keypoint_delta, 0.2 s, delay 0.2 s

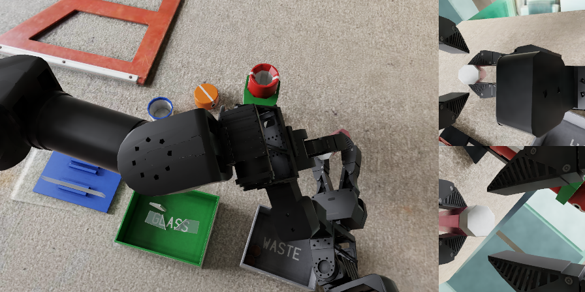R 229 611 282, 13 15 98, 77 -64 0, 33. L 175 543 239, 60 70 38, -76 65 0, 58. Camera 761, 0 91 41, 100 0 0

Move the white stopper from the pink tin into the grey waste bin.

R500500500511491500489509500 L514519509529476499470526498
